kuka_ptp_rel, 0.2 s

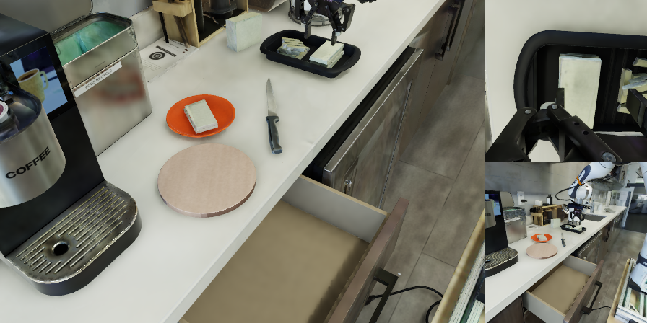R joints -2 25 -28 -106 16 131 46, 577 -291 274, 3 0 -100, 99 10 3, 66. Camera 108 590 790, 47 -56 -68, -79 -61 -5

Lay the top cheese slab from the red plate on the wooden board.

PTP_REL {A1 3.13, A2 -2.02, A3 1.87, A4 -0.23, A5 -2.41, A6 -1.35, A7 -2.11}
GRIP(66.4)
